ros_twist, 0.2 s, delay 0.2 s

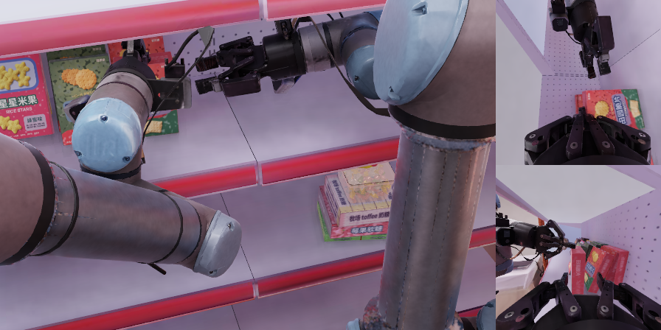R 560 -15 97, 21 95 -23, 98 -22 0, 64. L 550 80 150, 94 -26 -21, -20 6 -98, 0. Camera -358 173 661, 75 -22 -63, -28 -96 0

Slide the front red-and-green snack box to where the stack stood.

right_twist: {linear: {x: -0.014, y: 0.071, z: -0.010}, angular: {x: 0.00, y: 0.00, z: 0.08}}
right_gripper: {position: 0.063}
left_twist: {linear: {x: -0.069, y: 0.011, z: 0.036}, angular: {x: 0.00, y: 0.00, z: 0.00}}
left_gripper: {position: 0.001}
